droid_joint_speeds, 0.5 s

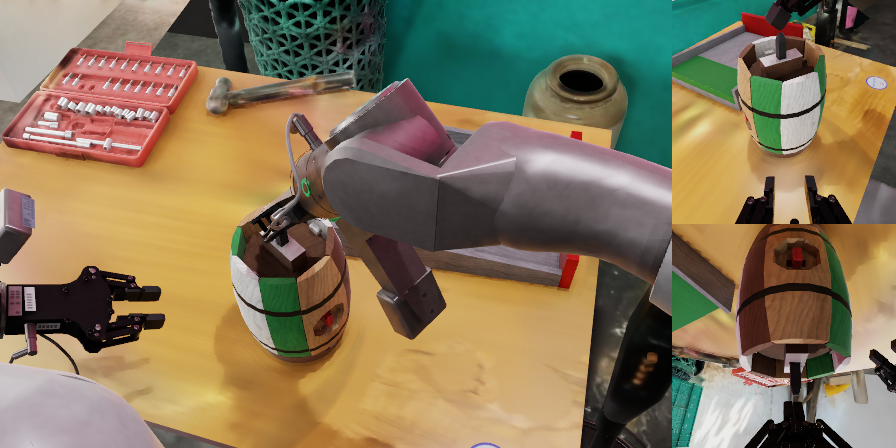R joints 75 51 -90 -117 -93 -44 17, 413 -26 214, 40 53 -75, -80 60 -1, 0. L joints -69 73 122 -116 -52 -13 -2, 334 106 129, 41 -78 -47, -88 -47 0, 28. Camera 12 -202 725, 60 17 -78, 19 -98 -8

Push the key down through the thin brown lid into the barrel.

[-0.02, -0.01, -0.02, 0.02, -0.03, 0.03, -0.01, 1.00, 0.00, 0.00, 0.00, 0.00, 0.00, 0.00, 0.00, 0.62]
